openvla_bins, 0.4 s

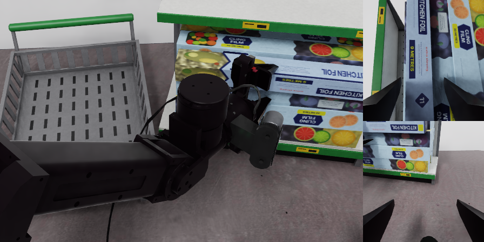R 307 141 579, -4 -49 87, 100 -2 4, 92. L 136 -57 663, 66 -48 58, -3 75 66, 63. Camera 617, 0 -71 -70

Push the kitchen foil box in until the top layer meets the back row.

128 128 128 128 128 128 255 128 115 108 128 128 128 177
